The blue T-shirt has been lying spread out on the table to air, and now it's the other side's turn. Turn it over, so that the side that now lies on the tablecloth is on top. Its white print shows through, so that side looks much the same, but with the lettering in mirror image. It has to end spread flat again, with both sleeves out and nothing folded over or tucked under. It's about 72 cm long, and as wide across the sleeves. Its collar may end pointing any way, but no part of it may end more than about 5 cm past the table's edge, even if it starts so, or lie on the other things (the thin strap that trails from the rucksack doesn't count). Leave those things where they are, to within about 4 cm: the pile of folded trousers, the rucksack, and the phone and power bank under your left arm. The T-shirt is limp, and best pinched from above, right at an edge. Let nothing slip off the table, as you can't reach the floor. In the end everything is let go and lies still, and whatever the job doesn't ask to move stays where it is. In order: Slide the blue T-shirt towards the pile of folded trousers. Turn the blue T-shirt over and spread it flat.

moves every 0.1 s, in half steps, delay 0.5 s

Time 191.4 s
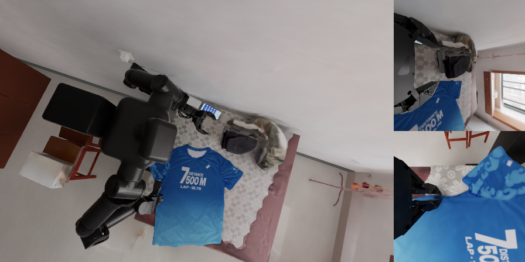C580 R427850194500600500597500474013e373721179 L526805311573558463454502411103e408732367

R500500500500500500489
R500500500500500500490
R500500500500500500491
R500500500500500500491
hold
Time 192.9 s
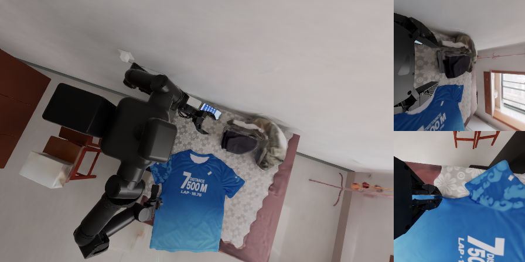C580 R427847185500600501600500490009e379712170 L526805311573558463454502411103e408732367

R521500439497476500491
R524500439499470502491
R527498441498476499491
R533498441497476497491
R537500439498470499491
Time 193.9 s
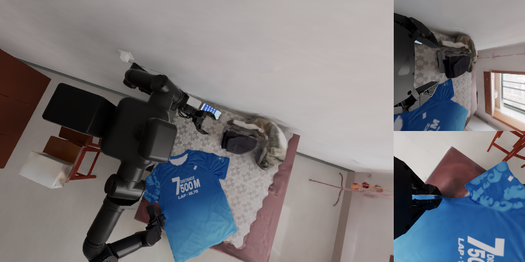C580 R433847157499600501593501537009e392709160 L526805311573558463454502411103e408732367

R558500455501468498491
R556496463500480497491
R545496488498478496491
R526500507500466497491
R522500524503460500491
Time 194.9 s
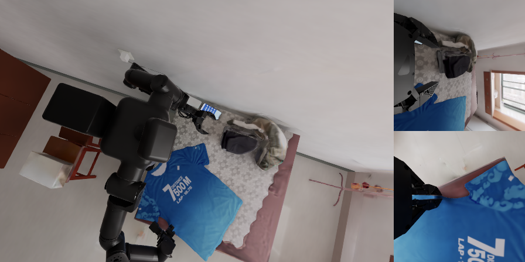C580 R450847141499600500560501580009e405722161 L526805311573558463454502411103e408732367

R479502524
R478502523
R475500523
R475500523
R475500523
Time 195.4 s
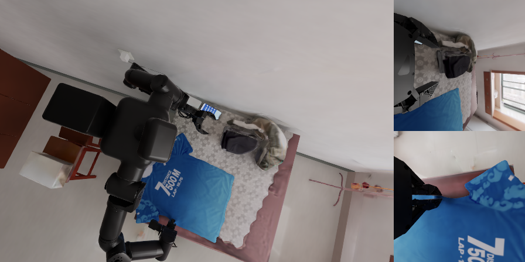C580 R452846150500600500540500591009e404720161 L526805311573558463454502411103e408732367

R476502524
R473500525
R472500529
R462500538
R458502543
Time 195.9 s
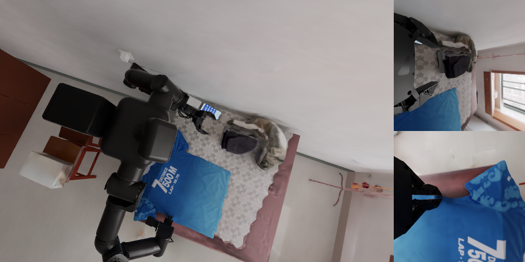C580 R447846156500600500540500592009e401717160 L526805311573558463454502411103e408732367

R464502532
R469502526
R476500524
R475500526
R479500521
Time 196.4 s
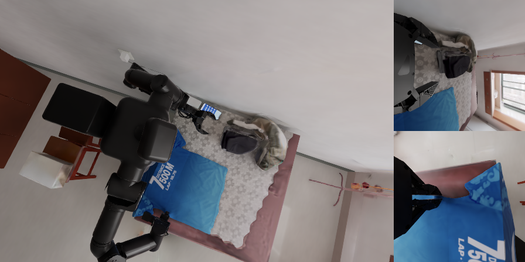C580 R440846164501600500540500592009e398712159 L526805311573558463454502411103e408732367

R483500514
R487500512
R488500511
R488500514
R487502512
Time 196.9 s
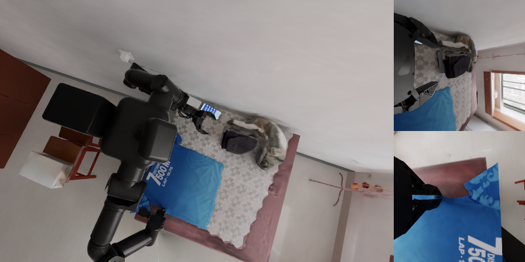C580 R435846169500600500540500592009e397709159 L526805311573558463454502411103e408732367

R487502512
R491500508
R495500503
hold
hold
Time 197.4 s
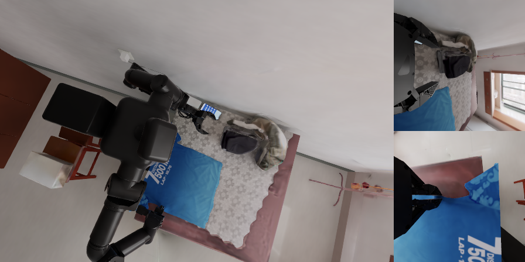C580 R432846172500600500540500592009e397708158 L526805311573558463454502411103e408732367

R499500502499500502530
R499500502499500502530
R500500503500500500526
R502500501500500500511
hold
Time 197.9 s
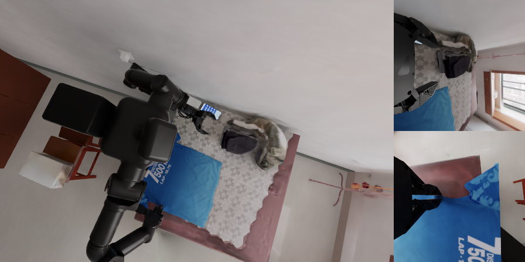C580 R432846172500600500540500592009e396707158 L526805311573558463454502411103e408732367

hold
hold
hold
R504484498 L506502478502502501500
R508470497500504500500 L511502457
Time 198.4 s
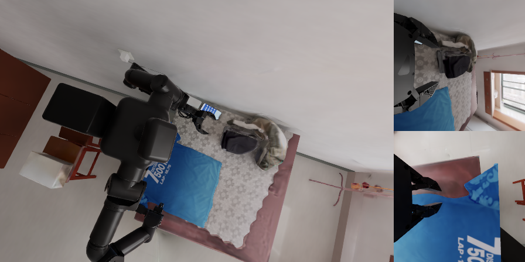C580 R431846173499600500540500592038e396707158 L526805311573558463454502411103e408732367

R532470485500518497500 L518502436508514499493e563542531
R550478479503530497500 L521510430517526502493e590552546
R563488473503536497500 L522508435521532503489
R570494471501538496500 L524504442519530503492
R570496474502538494500 L523506443517530502490
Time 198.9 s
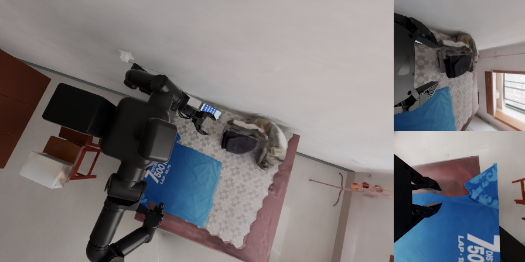C580 R432844173499600501541500591039e397707158 L526806309572559464453502412103e410734368

R570496474502536494500 L525506447518530500492
R569494472501536496500 L522510447520530501490
R570494474502538494500 L522510447520530501492
R570494474502538494500 L523510446520530501490
R570496474504538495500 L525510447520528501492
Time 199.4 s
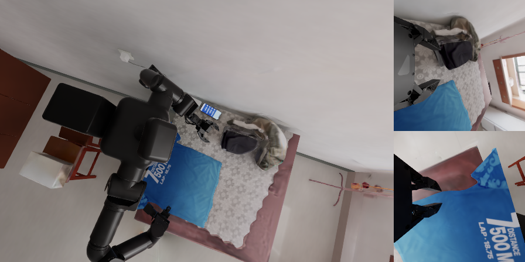C580 R446840168502600504568496573039e398708158 L529811293559570459433513427091e431747373

R572496475504538495500 L527508447520528501489
R572494472502538494500 L527508447520530501492
R570494474502538494500 L529508448520530501490
R569494475501538496500 L528510450520528501493
R569494478502538494500 L528508450520528501490
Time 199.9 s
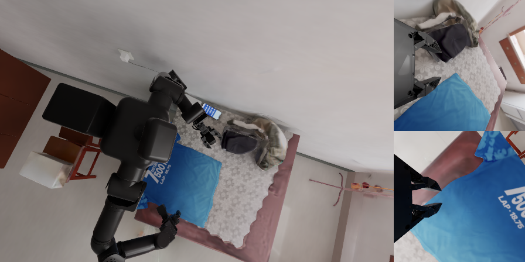C580 R462839163506600506588492547039e398718162 L531816282544581460416521450077e457755370

R569492478504538495500 L525510450521528503493
R566494475504540495500 L526510449521530503489
R572492475502540494500 L527508447520530501492
R568494477504538495500 L530508450520528501489
R569492478504538495500 L528510450520528501493
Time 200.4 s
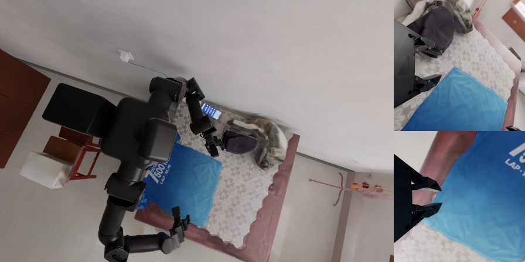C580 R477839158510599505598489518039e402728165 L534821271531589466406523474064e483757361

R569494478504538495500 L528510450521528500490
R571494479504538495500 L526512449521528500492
R557506480503526497500 L524528454513520501493
R543514487500514497500 L522538466507510498500
R528518490501508498500 L511544481507506501500
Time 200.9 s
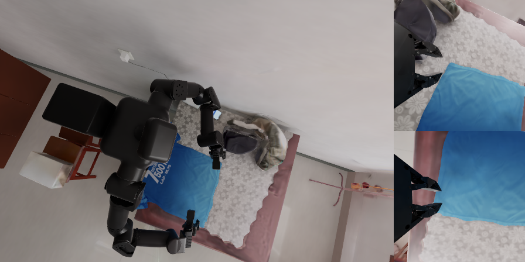C580 R494837152515599504597486479039e410738171 L537827258517596478402519506049e507749344

R522516493501506498500 L503538481504506501500
R518512492 L506526487
R512510495 L502522491
R510510495 L501522493
R507508495 L500520494
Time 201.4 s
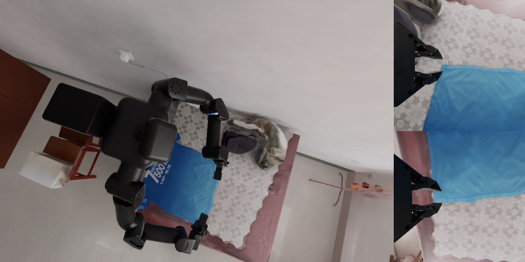C580 R506840149518598503591485460039e420744175 L541835249513598487404516523040e515743329

R504508498 L500516497
R503508497 L500514497
R504508498 L500514497
R505506497 L498514496
R504504498 L500512497
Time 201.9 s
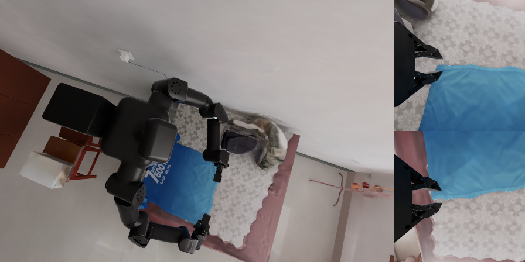C580 R509842147518598503590485459039e424745176 L542840247513598487404516524040e514744324

R503502497 L498508499
R501502498
hold
hold
hold
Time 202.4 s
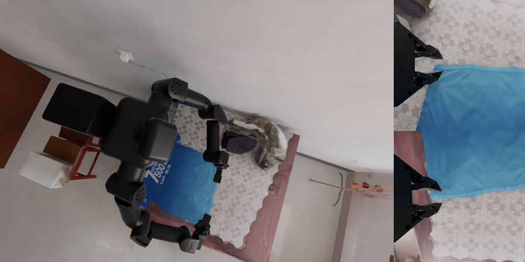C580 R510844147518598503590485459039e426745176 L542843246513598487404516524040e513745322

R495508493 L500506494
R494516489 L498514490
R494518489 L495518490
R497516492 L495518493
R500516494 L498518496
R501520498 L501520498
R503518500 L500520500
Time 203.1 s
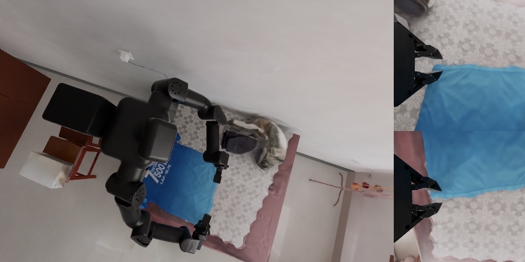C580 R510845146518598503590484459039e427745176 L542845244513598487404516524040e512745321

R502514501 L499516502
R499512502 L499510502
R496506505500500500485 L495502506502498501485
R493502505500500500485 L493494508502500501485
R490500505502500501462 L493492508502500501462
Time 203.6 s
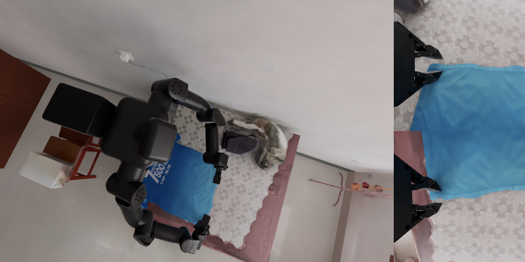C580 R510849145518598503590484459039e430746177 L542849243513598487404516524040e510746318

R492502503500500503469 L499494504502500501469
R493504502500500503480 L500496500500500500481
R494502500500500500492 L501496498500500500492
R494502500500500500492 L501498498500500500492
R494502500502500501492 L503498500500500500492
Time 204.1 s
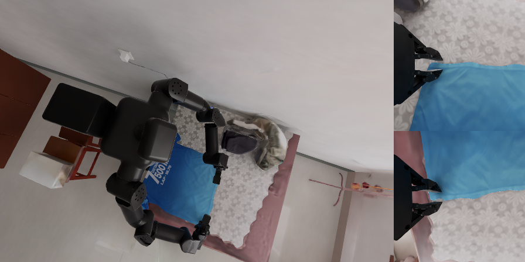C580 R510849145519598503590484459020e430746177 L541849244513598488404516524019e510746318

hold
R497504500 L503502500
R500504500 L503504500
R500504500 L503508500
R500500500 L500500500
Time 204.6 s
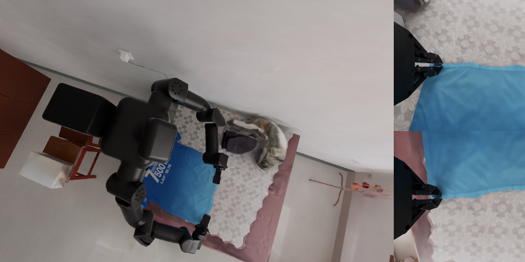C580 R510849145519598503590484459009e430746177 L541848244513598488404516524009e510746318

L500500500
hold
hold
hold
hold
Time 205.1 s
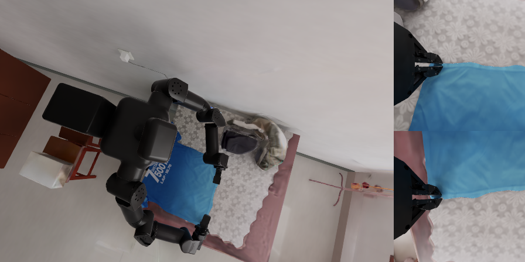C580 R510849145518598503590485459009e430745177 L541849244513598488404515524009e510746318

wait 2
R501476498500500497492 L501484498497500500492
R504454498 L505466497494500498492
R512416489497500495492 L513436488490502494492
R517392483497500492491 L521414479486504488492
R519380475498500493491 L531402471485504484492
R518382470 L536400468484504481492
R522380469498502496491 L539400465484504481492
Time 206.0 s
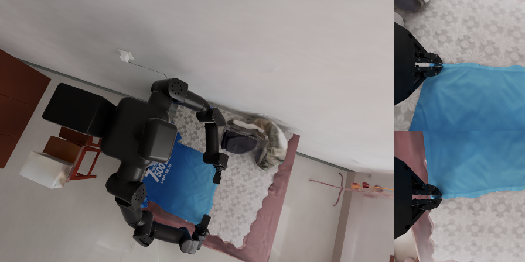C580 R509845145519598503590484459009e428744176 L541846244513598487404516524009e511745320

R523380467497502495491 L537400466484504481492
R526380467495502493491 L536398468487504481492
R527378468495502493491 L536396468487504481492
R531376471495502490491 L539390470487502478492
R535376472495500488491 L541388474487500478492
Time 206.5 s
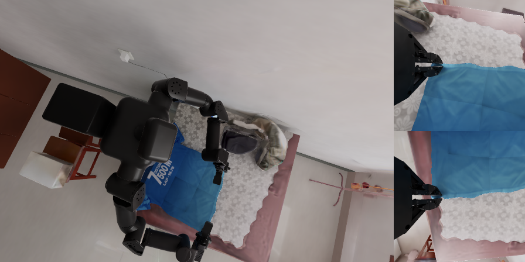C580 R512818140521598503589482459009e421739170 L547825237524594475408530524009e516742326

R536376473493500486491 L538388472487502478492
R538376475493500486491 L538386472488502477492
R538376475493500486491 L539386473488500477492
R536376473493502486492 L538386472488500477492
R536374473493502486492e517450475 L535384472488500477492
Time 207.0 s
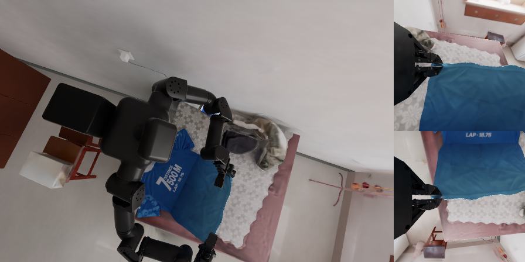C580 R517793135525597500588478458009e421732165 L555802231538586466414546522009e520737328

R535372475495500485492e517446475 L536382473488500477492
R535372472490500484492 L538384472488502477492
R535376475492502485492 L539386473488502477492
R542380476490502481492 L546386474490500478492
R549382477487502475492e518460489 L553388472490500481492
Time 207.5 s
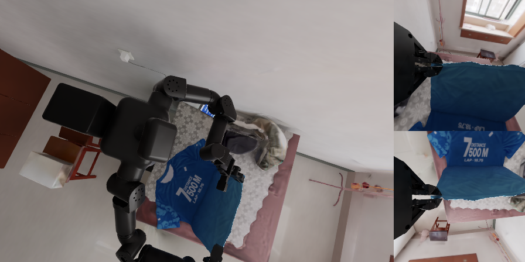C580 R524765130533594496585468459009e424725160 L564775225553574458425564517009e525729326

R552388479485502471492e512464489 L562390471490500481492
R549390477485502471492 L563394473492500482492
R552392479485502471492 L563394476492500482492
R554392481484502470492 L565392477490500481492
R532432491490500481492 L542432489494500489492
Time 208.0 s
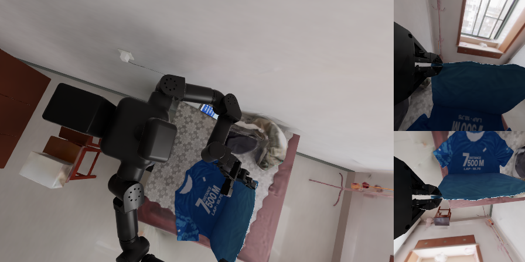C580 R535734124547587489579452461009e431715156 L576745218566557451440579510009e530718323

R510472498498500493492 L515474497
R501490498
R501492498
R501492498
R501492498
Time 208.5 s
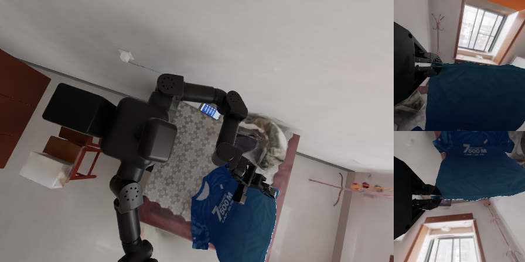C580 R546711119564573478566432467009e435710156 L590723212573543447452587505009e533709321

R501494498
hold
hold
hold
R520458496495500488492 L525460490495500493492
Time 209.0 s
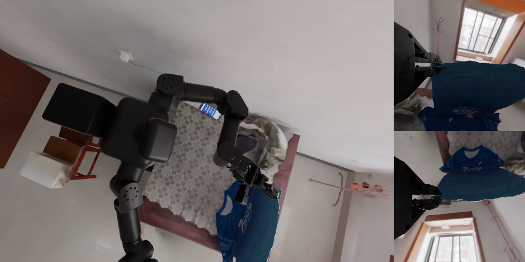C580 R546710119565573478565432467009e435710156 L590722212573543447451587505009e533708321

R539418489488502477492 L551420481493502486492
R549398487485502471492 L565396477492500482492
R550398485485500471492 L566396478492498482492
R550402485484500473492 L563398476490500484492
R550400482484502473492 L565398477490500484492
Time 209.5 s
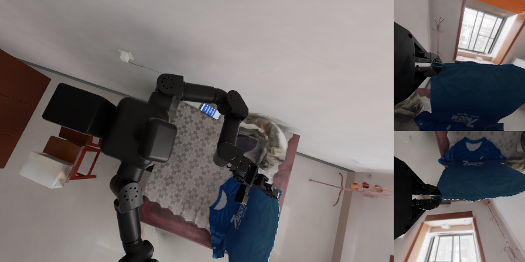C580 R547708118567571477563430467009e437709156 L591721211573542446452588504009e534706320

R550400485487502473492 L566396478492500482492
R550400485487502473492 L564396478492500482492
R550400485487502473492 L565398477490500484492
R551402484487502473492 L565402477490500484492
R533472492495500488492 L544472485498500496492
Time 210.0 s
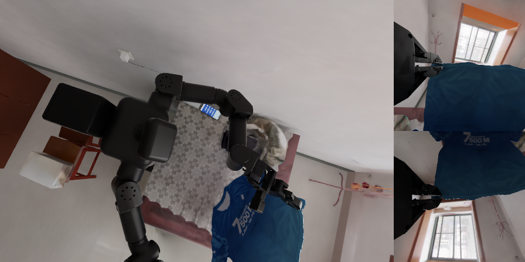C580 R559685114580550468545414477008e443706157 L606698205577529443464593499009e534699316

R514540502503500505492 L522540496506502511492
R504556501505500510492 L510556498508504512492e500496503
R477540514503500508492 L483540514505502510492e510500528
R449530525503500508492 L455526530506502508492
R437530527503500508492 L440528530506504508492
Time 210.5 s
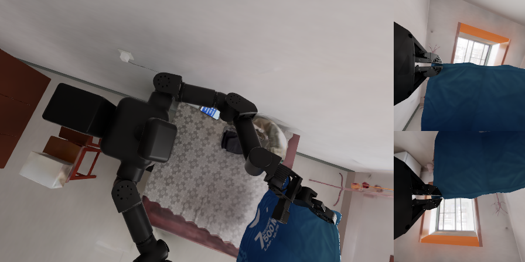C580 R571662110589526462522403487008e452702159 L622674199579514441477597492009e533691309

R462522517503500505492 L463524518505502504492
R460516518502500504492 L459518520505502504492
R447514528503500505492 L444516528505500507492
R434512530502500507492 L433514532503502505492
R456510520 L455510519
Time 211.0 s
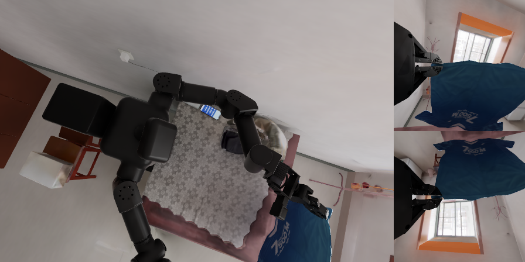C580 R564672114586535463530406482008e447706158 L616684203576525440468595498009e534690314

R457518519500500503492e467520498 L459520520505502504492
R448530526503500505492e457526500 L450532528505502507492
R440534530502500507492 L438534529505504507492
R459524520 L460526521503502505492
R464536517502502504492 L466534515505502504492
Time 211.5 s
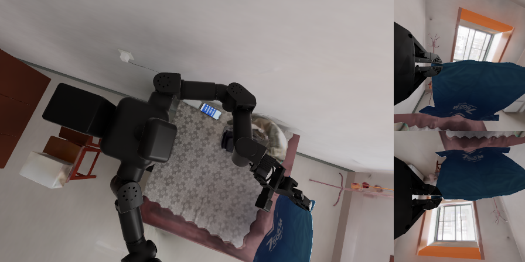C580 R553674120585539464533408480008e437710156 L604687208574529440464593501009e536692322

R459550520503500505492 L462552520505500507492
R453560523503500508492 L453562523505502507492
R467544514502500507492 L468546515503502505492
R470546516503500505492 L470548514503502505492
R462554523503500505492 L462554517503502505492
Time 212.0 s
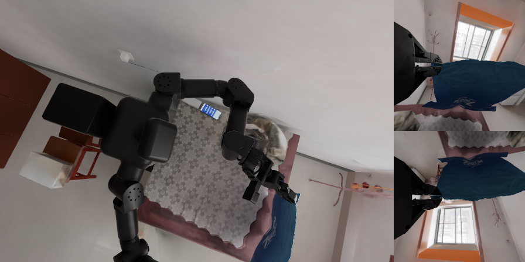C580 R542680125584541464536409479008e428714156 L594692214573534440460592504009e536693327

R456562526503500505492 L453562520505502507492
R470544516 L470544516505502504492
R470542516502498504492 L470542514505502504492
R462550520502498507492 L465550520503502505492
R455560522503500508492 L455562522505502507492
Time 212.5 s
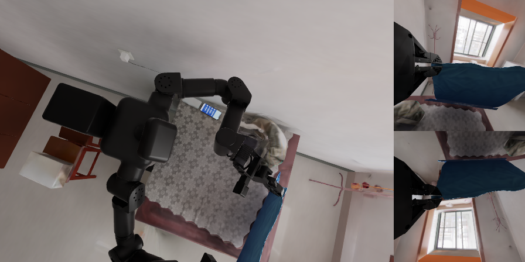C580 R533690129582546465540411477008e420721159 L585703218571539441456590506009e536697331

R470542516 L470544516
R469540518503500505492 L468542515503502505492
R459546523505500507492 L462548523505502507492
R452556528505500510492 L454558526506502508492
R469538518502500507492e460508518 L467540517505502507492
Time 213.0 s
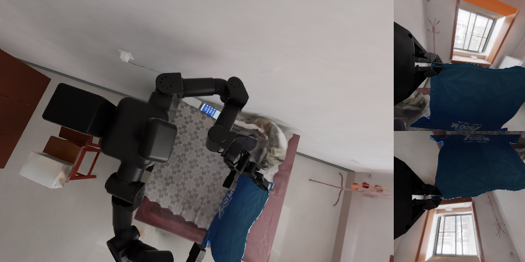C580 R523702134580550467543414475008e412731165 L576715223568544441452587510009e536702334

R467538519503500508492e458500514 L466542518506502508492
R458546524505500512492 L459550526506502511492e477576502
R450556531508500515492 L448564532509500513492e469594497
R466536521505500510492 L453562523508500512492e472576492
R466534521505500510492e461494514 L447570525511502515492e473564501
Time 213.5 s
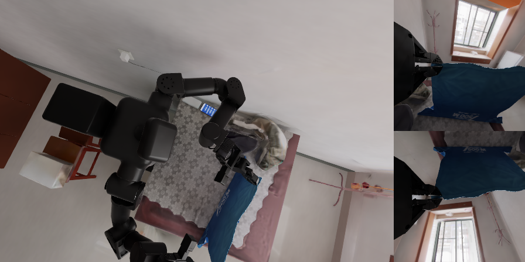C580 R514713139577555468548417472008e405739172 L567725228565549442448584514009e534708336

R458544527507500514492e450490518 L445570527510504516492
R451552529508500515492 L448564529509502513492
R466536521505500510492 L463542521508502509492
R466534521505500510492e460490518 L463546518506502511492
R456542526507498514492e452486522 L458548524506502511492e478534513
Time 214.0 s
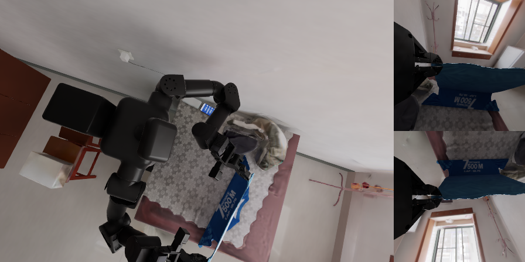C580 R504723145571564471555423467008e396740178 L557735234560557444442579519009e530720337

R448552529507500517492 L447560531509504513492
R465536520505500510492 L463546521506502511492
R465536522505500510493e460486521 L465540522506502511492e475534513
R457544529507500514493e451478526 L455548527508502512492e469542518
R448552532508498515493 L448560532509502513492
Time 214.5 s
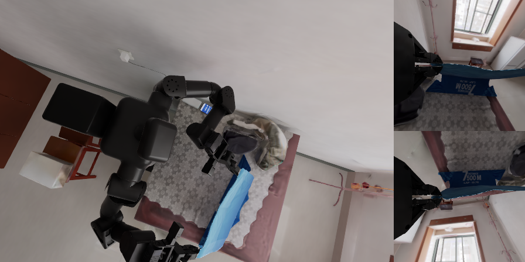C580 R494734151564572476563432463008e386739183 L547745240554565446436573524009e526729339

R466536521506500511493 L463542521506502511492
R463536521506500511493e465478520 L463540521506504511492e463538518
R458542527507500514493e456470526 L456546526506504511492e449550525
R448552532508500518493 L443560532508502515492
R465536522506500511493 L459542523506500511492
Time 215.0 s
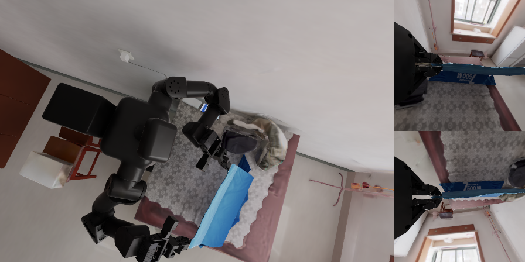C580 R484744158557580480570440460008e377737190 L537756246546573450430565530009e520737342

R465536522508500512493 L462540523506502511492e455536519
R458542527510498516493e466466515 L455548527508504512492e441544528
R450550533510498519493e460456516 L444560534510502516492
R463536521507500514493 L461540524506502511492
R463536521507500514493 L462538523506502511492e449528522
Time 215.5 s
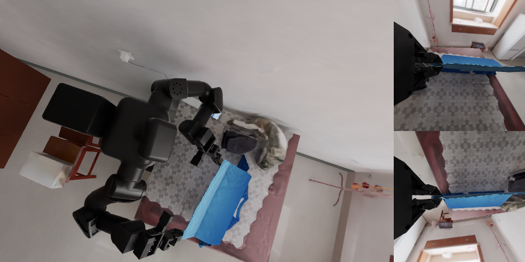C580 R474754163548586485575450456007e368732196 L528766251539579453426558534009e512745347

R458544527508500518493 L455546527508502512492e437532527
R450552533511500520493e474458506 L444558534510502516492
R466536524509500513493e479460497 L462540523506502511492
R462536525508498515493 L462538523506502511492e456514523
R455544527508498518493 L455544527508502512492e447516528
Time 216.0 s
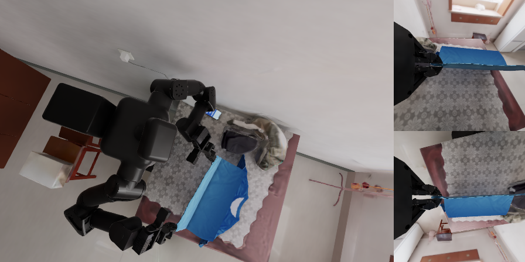C580 R465763169537592491580463453007e362726200 L519775257532584457423549540009e502751352

R448552532511500520493 L444554534508502515492
R463536524509500513493 L462538523505502510492
R463534524509500513493e491466489 L461536524508502509492
R457544529511500518493e490460484 L455542527508502512492
R447552534512498523494 L446554532511504515492e460502528
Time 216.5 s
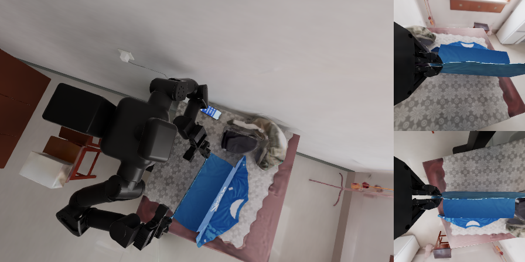C580 R456772174525597497584477451007e358720201 L510784262523589461419540543009e493755357

R463536524508498515500 L465536525508502509492e465502522
R464532527506498511500 L464536527506502511492
R500500500500500500500 L500500500500500500492
R500500500500500500500 L500500500500500500492
L497502497
